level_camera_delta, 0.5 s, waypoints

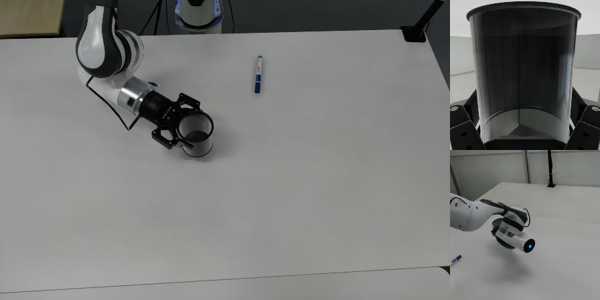R -43 734 384, 87 17 -47, 48 0 88, 82. Camera 858, 2 91 42, 100 -2 0

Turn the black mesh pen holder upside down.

R503502502501499501460
